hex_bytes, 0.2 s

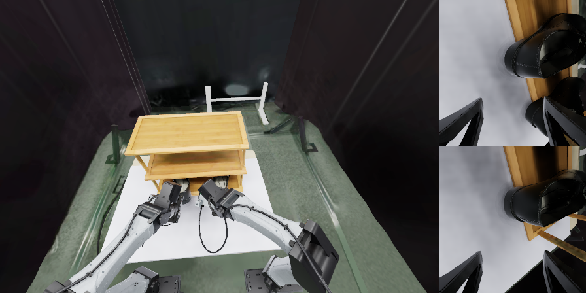R 5 713 341, 0 85 52, 20 -51 83, 66. L -196 715 324, -2 85 53, 20 -52 83, 65. Camera 854, -1 73 68, 100 1 0

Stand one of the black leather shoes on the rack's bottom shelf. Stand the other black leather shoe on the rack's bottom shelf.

done
